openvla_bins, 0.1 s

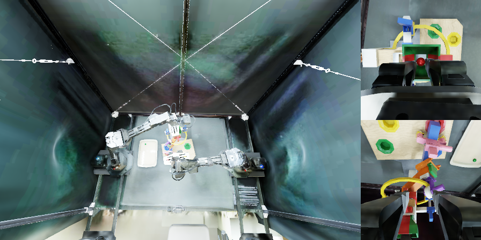R -34 211 979, -11 -6 99, -98 14 -10, 30. L -27 68 1024, 23 39 89, 19 88 -43, 12. Camera 1240, 2 -44 -90

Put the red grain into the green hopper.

128 128 128 128 128 128 126 128 128 128 128 128 128 0
